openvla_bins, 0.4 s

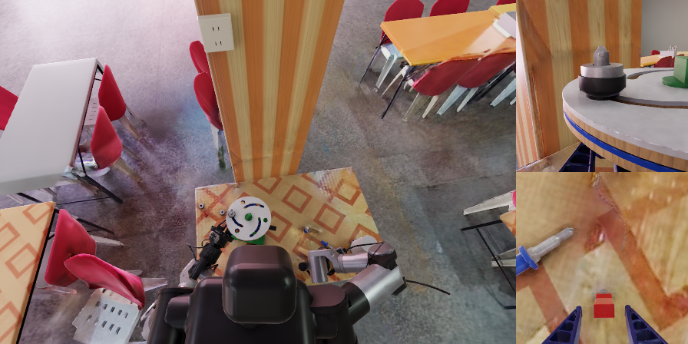R 357 454 1183, 47 22 86, 43 79 -44, 37. L -125 225 1146, 50 -84 22, 86 45 -25, 16. Camera 1314, -2 -48 -88

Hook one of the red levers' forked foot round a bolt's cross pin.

131 129 133 129 128 129 0 128 128 128 128 128 128 0
